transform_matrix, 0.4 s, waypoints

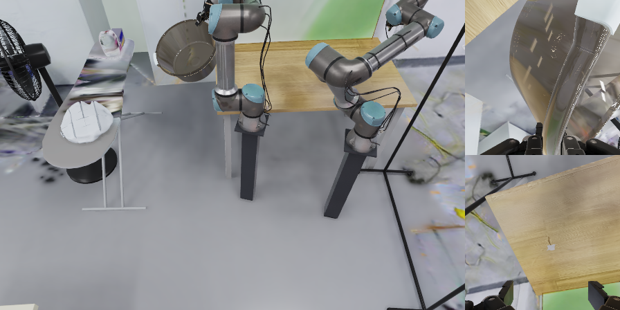R 377 -346 1148, 51 -1 -86, -2 100 -3, 87. L 426 716 1014, -9 60 -80, -92 26 29, 19. Camera -1302 52 2027, 62 17 -77, 25 -97 0
right matrix: -0.862 -0.019 0.507 0.377 -0.030 0.999 -0.013 -0.346 -0.506 -0.027 -0.862 1.148; gripper: 0.087
left matrix: -0.383 -0.920 -0.087 0.426 -0.759 0.260 0.597 0.716 -0.527 0.295 -0.797 1.014; gripper: 0.019

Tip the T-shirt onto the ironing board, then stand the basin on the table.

left matrix: -0.487 -0.857 -0.167 0.529 -0.750 0.312 0.584 0.576 -0.448 0.410 -0.794 0.957; gripper: 0.000
